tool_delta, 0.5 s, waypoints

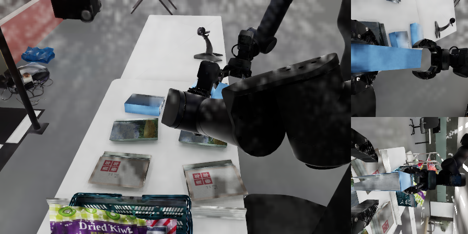R 188 555 835, -43 20 -88, -90 0 44, 74. L 121 551 703, 35 60 71, 90 0 -44, 44. Camera 764, 0 63 78, 100 0 0

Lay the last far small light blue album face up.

R519504533500493500503 L500500500500500500487
